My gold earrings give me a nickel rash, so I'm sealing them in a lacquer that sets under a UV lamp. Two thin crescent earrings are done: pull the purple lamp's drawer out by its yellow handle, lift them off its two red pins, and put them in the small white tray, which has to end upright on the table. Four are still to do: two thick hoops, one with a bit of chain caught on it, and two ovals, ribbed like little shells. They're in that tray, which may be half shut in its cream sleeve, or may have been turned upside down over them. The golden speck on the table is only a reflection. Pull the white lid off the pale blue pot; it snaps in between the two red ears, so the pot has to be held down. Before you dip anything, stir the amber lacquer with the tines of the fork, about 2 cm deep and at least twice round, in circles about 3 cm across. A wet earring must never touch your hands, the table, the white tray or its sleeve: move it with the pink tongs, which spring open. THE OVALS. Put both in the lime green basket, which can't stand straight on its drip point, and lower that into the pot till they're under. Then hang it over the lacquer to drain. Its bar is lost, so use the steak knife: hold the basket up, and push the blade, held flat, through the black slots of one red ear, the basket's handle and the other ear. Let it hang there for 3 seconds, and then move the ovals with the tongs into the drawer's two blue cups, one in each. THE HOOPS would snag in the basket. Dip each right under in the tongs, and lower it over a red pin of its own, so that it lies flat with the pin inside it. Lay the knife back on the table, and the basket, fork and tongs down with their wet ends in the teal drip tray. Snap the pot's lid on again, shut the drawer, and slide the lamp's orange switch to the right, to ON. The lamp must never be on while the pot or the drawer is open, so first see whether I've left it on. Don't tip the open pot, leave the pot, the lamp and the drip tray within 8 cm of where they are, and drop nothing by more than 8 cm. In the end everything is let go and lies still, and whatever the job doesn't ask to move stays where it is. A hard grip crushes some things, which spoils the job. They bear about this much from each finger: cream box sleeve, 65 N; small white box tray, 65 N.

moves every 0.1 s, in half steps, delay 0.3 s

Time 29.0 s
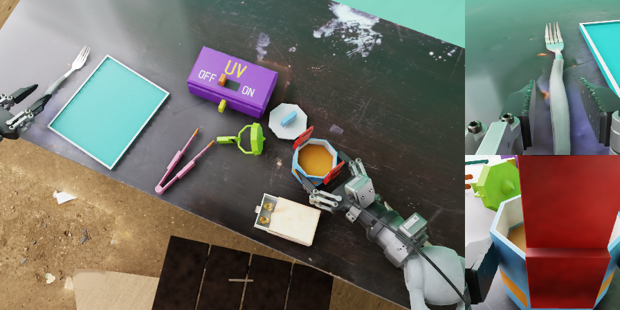C573 R539707312441529575579500561078e583677165 L402711349554534577582500443033e367622228

L496514499
L499508498500500500466
L500502500500500500466
L500500500500500500477
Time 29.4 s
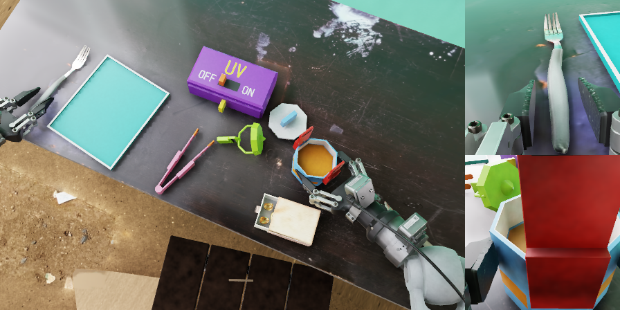C573 R539707312441529575579500561078e583677165 L402714349554534577582500443033e368624227

L500500500500500500485
L500500500500500500485
L500500500500500500485
hold
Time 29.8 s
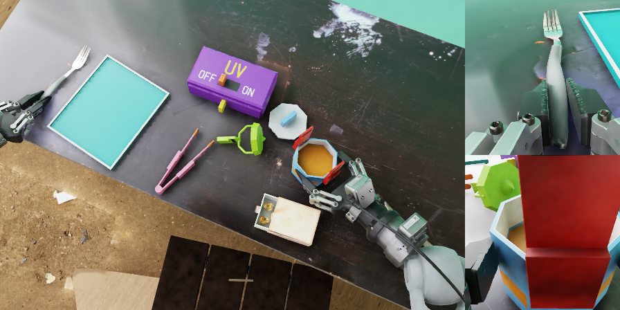C573 R539707312441529575579500561078e583677165 L402715349554534577582500443015e367624227

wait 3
L509470495503502503490
L518440490504506507490
L538438482511514515490
L554456473515520523490
L545480478508514514490e485490479
L542478479510514514490e485494477
L548474473515518521490
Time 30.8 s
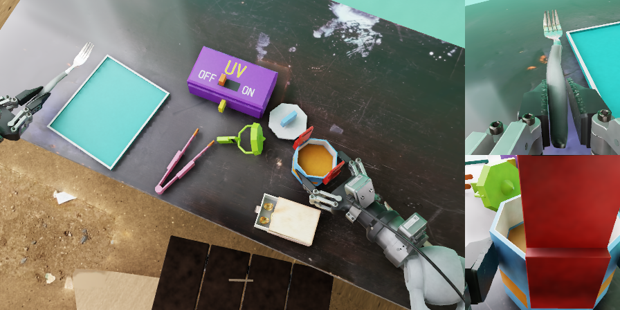C573 R539707312441529575579500561078e583677165 L407706347556536575577511437015e364618224

L540478480510512514490
L542476481510512514490
L548480471513518523490
L538480480508514514490
